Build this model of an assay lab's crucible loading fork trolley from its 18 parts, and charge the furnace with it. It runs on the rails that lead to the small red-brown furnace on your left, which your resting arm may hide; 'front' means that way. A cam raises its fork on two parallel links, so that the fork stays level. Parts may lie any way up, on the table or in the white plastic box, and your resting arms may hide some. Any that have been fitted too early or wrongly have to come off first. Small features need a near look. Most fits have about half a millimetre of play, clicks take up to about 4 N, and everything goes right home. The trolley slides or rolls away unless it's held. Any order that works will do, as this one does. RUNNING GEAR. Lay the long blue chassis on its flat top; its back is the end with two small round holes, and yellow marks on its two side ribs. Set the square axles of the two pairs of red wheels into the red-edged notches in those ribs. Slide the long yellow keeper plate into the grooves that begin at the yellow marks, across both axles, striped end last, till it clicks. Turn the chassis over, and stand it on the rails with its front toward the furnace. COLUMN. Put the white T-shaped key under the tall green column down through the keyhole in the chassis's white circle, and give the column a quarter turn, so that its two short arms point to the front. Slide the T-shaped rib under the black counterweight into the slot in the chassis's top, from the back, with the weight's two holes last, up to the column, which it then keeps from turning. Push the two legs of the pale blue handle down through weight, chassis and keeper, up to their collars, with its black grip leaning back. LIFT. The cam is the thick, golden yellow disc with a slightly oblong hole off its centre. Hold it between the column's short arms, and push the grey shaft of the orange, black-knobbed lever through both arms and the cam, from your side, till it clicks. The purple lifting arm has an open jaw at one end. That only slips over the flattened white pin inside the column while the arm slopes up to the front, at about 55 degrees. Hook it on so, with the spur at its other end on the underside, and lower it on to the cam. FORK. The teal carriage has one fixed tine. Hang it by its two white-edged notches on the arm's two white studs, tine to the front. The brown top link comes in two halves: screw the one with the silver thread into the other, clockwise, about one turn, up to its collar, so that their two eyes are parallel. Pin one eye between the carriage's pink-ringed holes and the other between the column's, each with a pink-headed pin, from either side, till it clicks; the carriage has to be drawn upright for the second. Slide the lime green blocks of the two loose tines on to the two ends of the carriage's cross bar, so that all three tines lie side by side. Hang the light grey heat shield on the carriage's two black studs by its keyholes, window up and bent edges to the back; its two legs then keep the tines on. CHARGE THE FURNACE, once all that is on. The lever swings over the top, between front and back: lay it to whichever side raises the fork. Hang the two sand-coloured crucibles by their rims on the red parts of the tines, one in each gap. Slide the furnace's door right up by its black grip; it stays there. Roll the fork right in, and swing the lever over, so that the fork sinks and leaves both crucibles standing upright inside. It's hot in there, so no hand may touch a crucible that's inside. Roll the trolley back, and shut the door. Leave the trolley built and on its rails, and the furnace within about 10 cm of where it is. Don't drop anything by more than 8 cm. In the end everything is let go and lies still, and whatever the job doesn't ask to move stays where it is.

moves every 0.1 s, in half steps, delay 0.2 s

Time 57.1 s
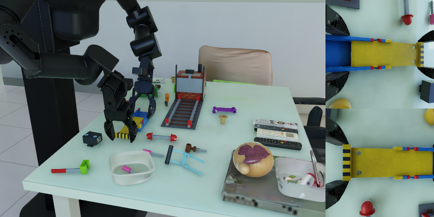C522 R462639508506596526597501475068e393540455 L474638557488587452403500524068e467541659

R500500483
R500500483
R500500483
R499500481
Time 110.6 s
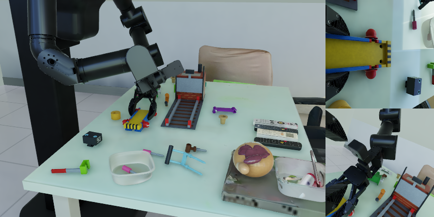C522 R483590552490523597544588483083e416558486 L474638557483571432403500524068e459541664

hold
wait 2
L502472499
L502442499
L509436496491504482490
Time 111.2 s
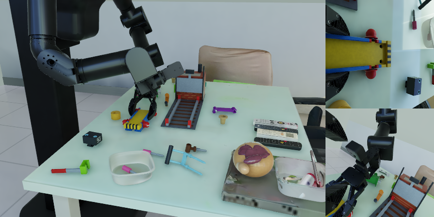C522 R484590552491521597542589484083e416558487 L473638557483572432403499524068e459540665

L516446496485506467490
L507462501485506467490
L504466500485508467490
L504470500484508466490
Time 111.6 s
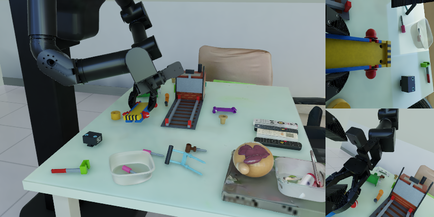C522 R484590552491521597542589484083e416558487 L475627557493569428405518526068e458535670

L507470501484506466490
L505470502485506467490
L504470500487506467490
L504470500484508466490
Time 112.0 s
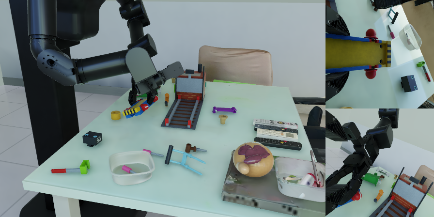C522 R484590552491521597542589484083e416558487 L477622558505561421414544528068e457531674

L504470500484508466490
L509474505487506467490
L508474503485506467490
L505472502485506467490
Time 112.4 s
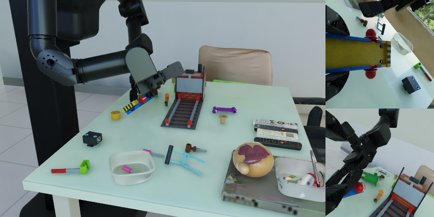C522 R484590552491521597542589484083e416558487 L478617558514551415428564526068e456529675

L506474504487506467490
L508474503487506467490
L510474504486506465490
L509474505484506466490
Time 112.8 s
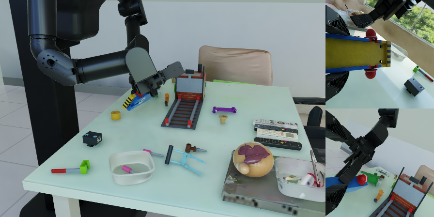C522 R484590552491521597542589484083e416558487 L479612558522536409450584521068e455529676

L507474501485506467490
L507474501485506467490
L509470501484506466490
L508472503486506465490
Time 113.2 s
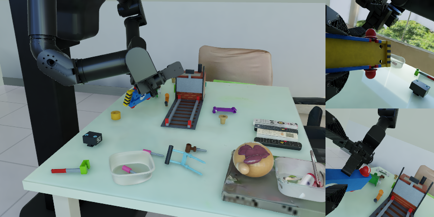C522 R484590552491521597542589484083e416558487 L480607559524520405473595513068e454530676

L508472503486506465490
L508474503485506467490
L509472501485506467490
L512472502484506466490
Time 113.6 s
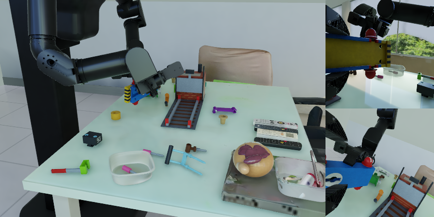C522 R484590552491521597542589484083e416558487 L480602560523505403498600504068e453532674

L512472502484506466490
L512474502487506467490
L512472502487506467490
L512476502487504473490e493516488
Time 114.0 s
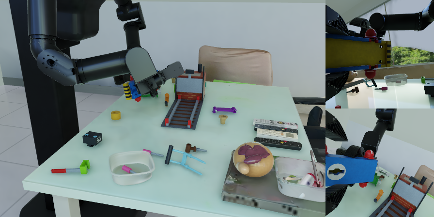C522 R484590552491521597542589484083e416558487 L481597560517490402522597494068e453535672

L512480502489504478490e492514490
L510482503492502480490
L510482503492502480490
L507486501493502488490
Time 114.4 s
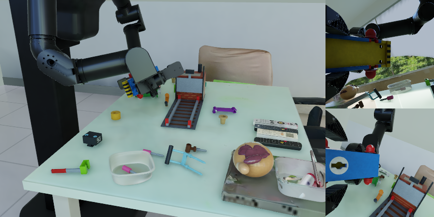C522 R484590552491521597542589484083e416558487 L482593560512481403538592487068e452538670

L507492501
L507492501
L506492500
L506492500
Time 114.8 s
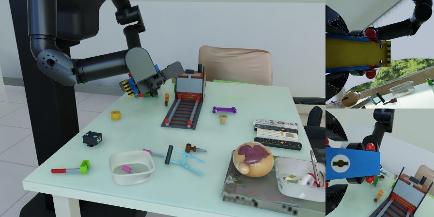C522 R484590552491521597542589484083e416558487 L482593561510478403541590484068e452539669

L506492500
L504494500
L502496499
hold
hold
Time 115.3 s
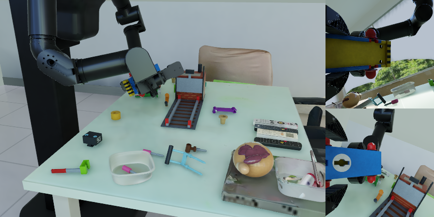C522 R484590552491521597542589484083e415559488 L483592561510478403542589484068e452539669

R497506519
R494510533500498500500
R492508533
R495508526e501498493
R496508521e502496488
R496510512
